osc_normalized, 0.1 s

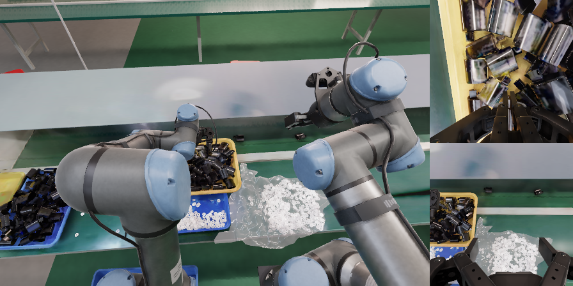R 372 -304 413, 49 2 -87, 3 -100 -1, 87. L 550 62 61, 14 3 -99, -99 -2 -14, 5. Camera -89 -11 908, 64 -3 -77, -6 -100 -1

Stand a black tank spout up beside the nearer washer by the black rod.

[0.000, 0.000, 0.000, 0.000, 0.000, 0.000, -1.00, 0.000, 0.001, 0.056, 0.000, 0.000, 0.000, 1.00]
